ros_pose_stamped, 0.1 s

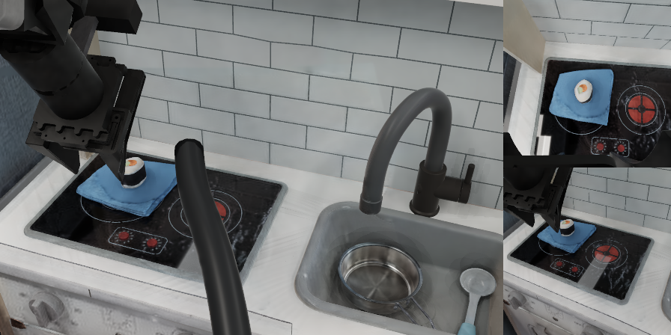R 341 67 160, 52 4 -85, 8 -100 1, 52. Camera -118 -270 570, 76 26 -60, 32 -95 0
pose: {position: {x: 0.3408, y: 0.0669, z: 0.1604}, orientation: {x: -0.962, y: -0.041, z: -0.270, w: 0.008}}
gripper: {position: 0.0517}

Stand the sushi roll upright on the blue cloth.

finished: true
